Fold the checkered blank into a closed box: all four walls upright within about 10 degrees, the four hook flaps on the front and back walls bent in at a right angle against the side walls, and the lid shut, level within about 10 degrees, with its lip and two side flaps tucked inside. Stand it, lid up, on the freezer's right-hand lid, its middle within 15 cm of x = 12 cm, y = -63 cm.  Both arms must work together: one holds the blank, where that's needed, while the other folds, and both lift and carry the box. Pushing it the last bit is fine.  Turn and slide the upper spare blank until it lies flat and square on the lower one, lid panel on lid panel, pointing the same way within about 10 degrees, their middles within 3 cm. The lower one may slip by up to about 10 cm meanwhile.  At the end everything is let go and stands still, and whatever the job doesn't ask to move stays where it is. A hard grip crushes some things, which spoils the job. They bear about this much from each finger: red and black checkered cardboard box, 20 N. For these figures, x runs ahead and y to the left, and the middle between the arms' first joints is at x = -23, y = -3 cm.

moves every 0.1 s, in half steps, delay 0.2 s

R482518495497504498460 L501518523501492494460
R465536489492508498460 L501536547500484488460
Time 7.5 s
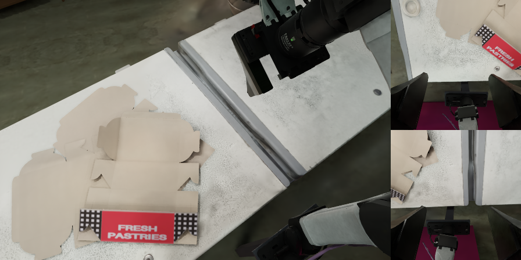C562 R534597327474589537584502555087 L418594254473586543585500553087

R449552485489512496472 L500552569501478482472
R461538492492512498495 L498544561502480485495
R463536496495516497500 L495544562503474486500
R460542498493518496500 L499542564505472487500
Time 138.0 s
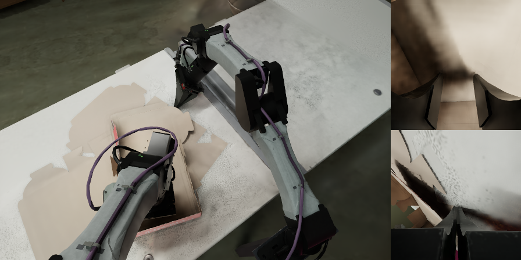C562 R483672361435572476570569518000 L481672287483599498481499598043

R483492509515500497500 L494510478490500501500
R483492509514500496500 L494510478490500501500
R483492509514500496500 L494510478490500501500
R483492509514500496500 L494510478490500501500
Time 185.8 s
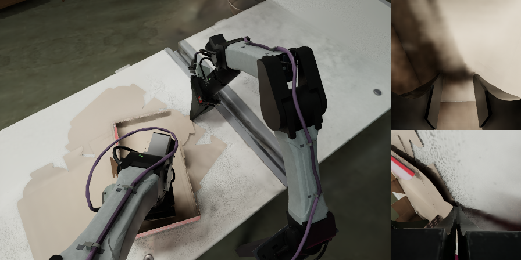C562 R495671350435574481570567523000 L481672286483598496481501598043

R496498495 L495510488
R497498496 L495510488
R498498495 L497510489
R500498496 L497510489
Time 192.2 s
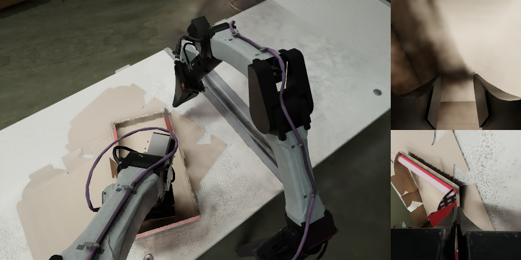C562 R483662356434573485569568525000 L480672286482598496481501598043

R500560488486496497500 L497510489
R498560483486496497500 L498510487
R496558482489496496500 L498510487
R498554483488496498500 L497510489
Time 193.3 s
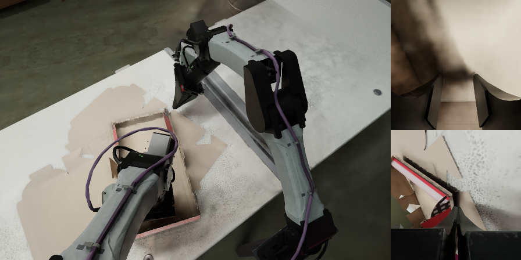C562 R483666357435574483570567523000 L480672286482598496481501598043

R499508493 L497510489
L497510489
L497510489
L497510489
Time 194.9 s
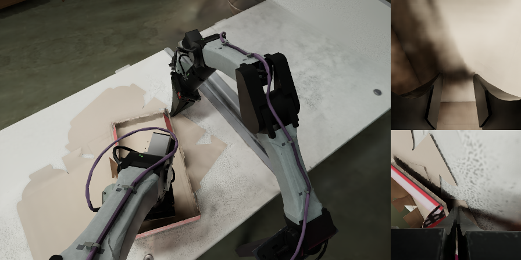C562 R480671353436574479570567523000 L480672286482598496481501598043

R488490505 L498510487
R489482503 L497510489
R491466495 L498510487494500499500
R493450492 L500510488494500499500
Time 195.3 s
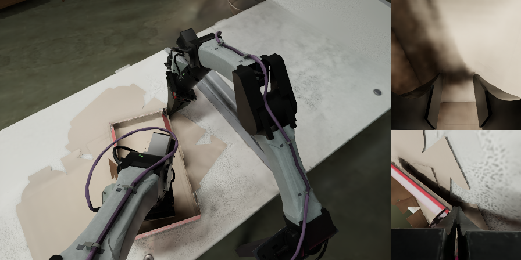C562 R477669353436574479570568523000 L480672286482598496481500598043

R498430478 L500510488494500499500
R502408467 L500510488494498499500
R507394451 L497510489494498499500
R511392440 L497510489494498499500
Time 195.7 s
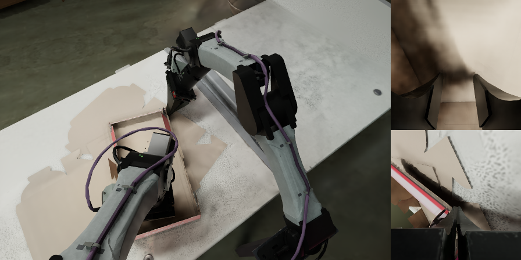C562 R477668352436574479570568523000 L480672286482598496481500598043

R515410428 L498510487494498499500
R518426423 L500510488494500499500
R519444426497504498500 L500510488495498497500
R516456434 L500510488495498497500
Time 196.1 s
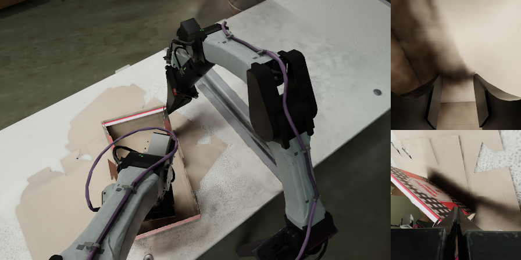C562 R479655345435573480569568524000 L480672286482598496481500598043

R511464451 L500510488495498497500
R508470465504504500500 L500510488495500497500
R485492485512504486500 L500510488495500497500
R468512496518506471500 L500510488495500497500
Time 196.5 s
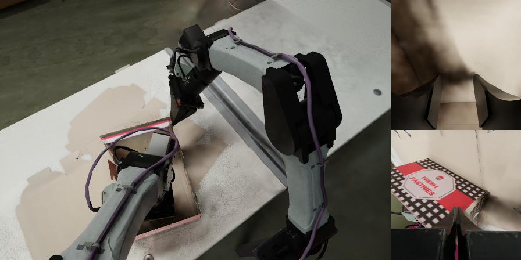C562 R482651333437574477570568522000 L480672286482598496481500598043

R454530504525506459500 L501510489495500497500
R451538518529508452500 L501510489495500497500
R459560520529512448500 L501510489495498497500
R477576517528516447500 L500510488495498497500
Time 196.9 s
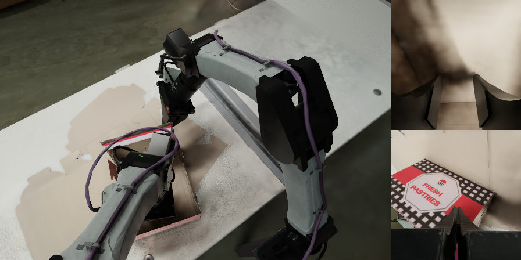C562 R476652329445581481576559529000 L480672286482598496481500598043

R499564511521518454500 L500510488495500497500
R501552514521518459500 L500510488495500497500
R497538521522516464500 L502510488495500497500
R495536520522516469500 L502510488495500497500
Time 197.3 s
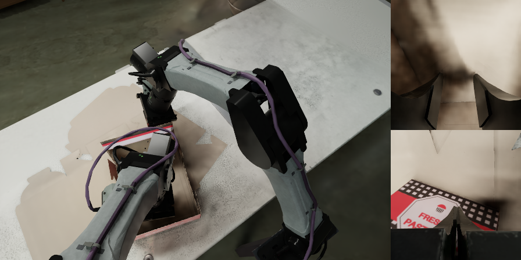C562 R469661328462592490585539535000 L480672286482598496481500598043

R502536513518514469500 L501510489495500497500
R505532507514512471500 L500510488495498497500
R508522514512512479500 L500510488495498497500
R517516510510512483500 L500510488495500497500
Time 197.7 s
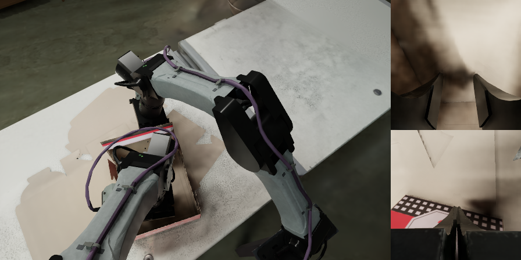C562 R466666328472596498589527535000 L480672286482598496481500598043

R522514505508512486500 L500510488494500499500
R522518501505510487500 L502510488495500497500
R523520497504508489500 L500510488495500497500
R517516498507508492500 L500510488494500499500
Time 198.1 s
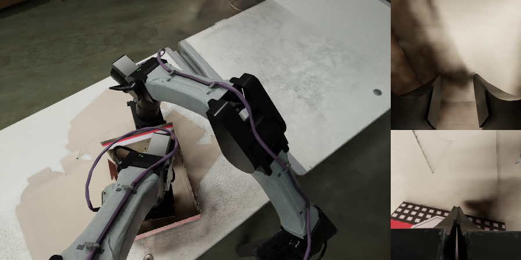C562 R465668328475597500591523535000 L480672286482598496481500598043

R514510503508508493500 L500510488495500497500
R509500509510508494500 L500510488495500497500
R504492514511508497500 L500510488495498497500
R503490515511508497500 L500510488495498497500
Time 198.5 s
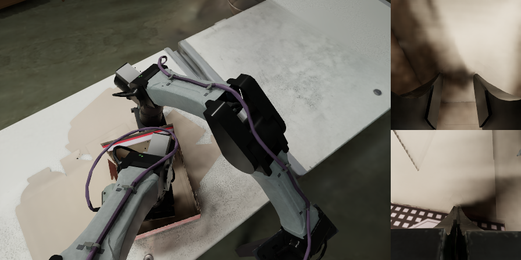C562 R468672326479598497592521534000 L480672286482598496481500598043

R503490515511508497500 L501510489495500497500
R504490514511508497500 L501510489495500497500
R504490514510506499500 L502510488495500497500
R503490511508504498500 L500510488495500497500
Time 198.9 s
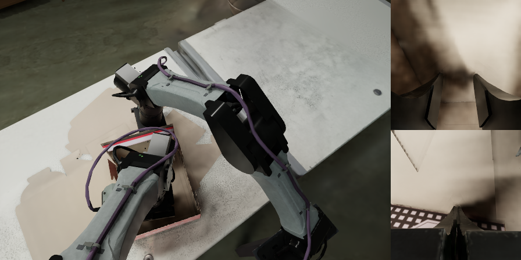C562 R468672326480598499592520533000 L480672286482598496481500598043

R501490510507502499500 L500510488494500499500
R502490505 L500510488495500497500
R499490502 L500510488495500497500
R500492500 L500510488495498497500
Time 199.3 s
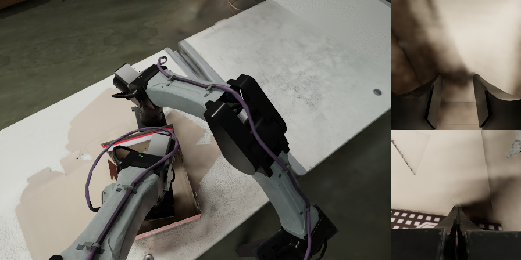C562 R468672327481598503593517531000 L480672286482598496481500598043

L502510488495500497500
L502510488495500497500
L500510488495500497500
L500510488495498497500
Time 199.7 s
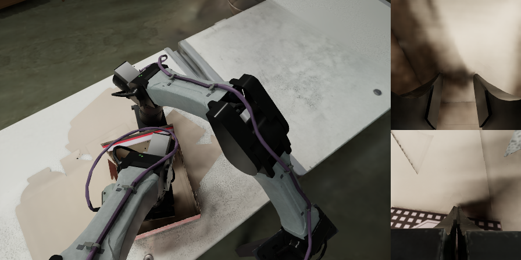C562 R468670328480598504593517532000 L480672286482598496481500598043

L500510488495500497500
R496504491496496500500 L502510488495500497500
R494504485496494500500 L501510489495500497500
R493506484496492500500 L500510488495500497500
R494506478494494499500 L500510488495500497500
R498506476492494498500 L500510488495500497500
R502508476492496498500 L502510488495500497500
R502508476492496498500 L501510489495500497500
R504508477492496498500 L501510489495498497500
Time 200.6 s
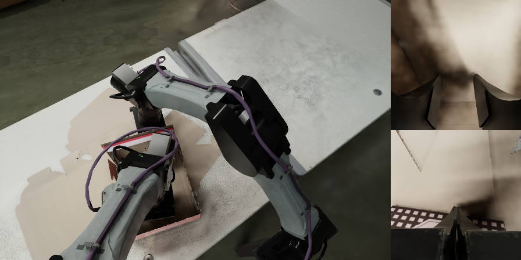C562 R467670326481598504593517533000 L480672286482598496481500598043

R501502482493496501500 L500510488495498497500
R499502486495496502500 L500510488495500497500
R499500486495498502500 L500510488495500497500
R498498487 L502510488495500497500
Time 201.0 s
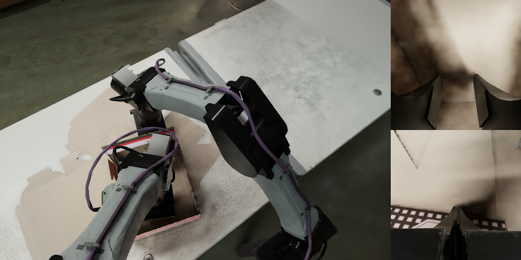C562 R468671325482598502593516533000 L480672286482598496481500598043

R497496489 L502510488495500497500
R496496491 L500510488495500497500
R497496494 L500510488495498497500
R498498495 L500510488495498497500
